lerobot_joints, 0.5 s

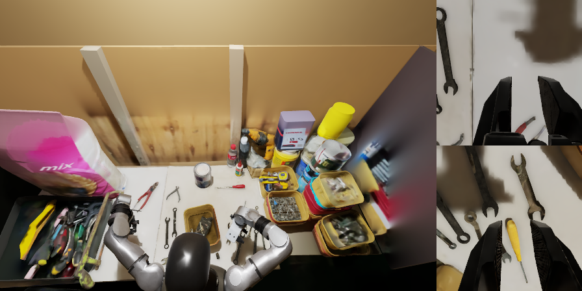R joints -101 -77 106 -14 6 -18 61, 228 -162 112, -6 6 -100, 51 86 3, 22. L joints -115 73 -133 38 85 -83 35, 206 336 132, -18 -4 -98, -18 98 -1, 21. Camera -50 -61 1051, 66 0 -75, 3 -100 2
{"right_j1.pos": -101.1, "right_j2.pos": -77.0, "right_j3.pos": 106.4, "right_j4.pos": -13.5, "right_j5.pos": 5.7, "right_j6.pos": -17.7, "right_j7.pos": 60.8, "right_grip.pos": 27, "left_j1.pos": -114.6, "left_j2.pos": 73.4, "left_j3.pos": -133.3, "left_j4.pos": 38.1, "left_j5.pos": 84.5, "left_j6.pos": -83.0, "left_j7.pos": 34.8, "left_grip.pos": 26}

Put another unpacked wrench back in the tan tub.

{"right_j1.pos": -96.7, "right_j2.pos": -85.0, "right_j3.pos": 107.1, "right_j4.pos": 6.6, "right_j5.pos": -18.4, "right_j6.pos": -57.2, "right_j7.pos": 44.9, "right_grip.pos": 29, "left_j1.pos": -114.6, "left_j2.pos": 73.4, "left_j3.pos": -133.3, "left_j4.pos": 38.1, "left_j5.pos": 84.5, "left_j6.pos": -83.0, "left_j7.pos": 34.8, "left_grip.pos": 25}
